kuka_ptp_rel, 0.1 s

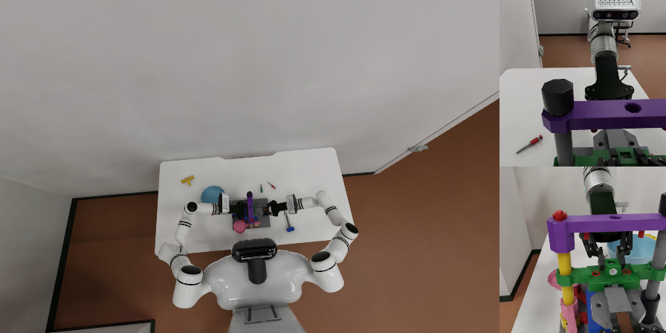R joints 25 89 54 54 130 -67 67, 289 -88 131, 1 87 -50, 100 -2 0, 14. L joints -24 -105 103 67 -97 -73 91, 292 7 162, -2 -87 -50, -100 2 0, 22. Camera 74 11 1396, 36 -2 -93, -10 -100 -1

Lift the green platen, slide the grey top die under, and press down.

R: PTP_REL {A1 0.05, A2 0.10, A3 -0.11, A4 0.47, A5 -0.09, A6 0.45, A7 0.34}
R: GRIP(0.0)
L: GRIP(0.0)
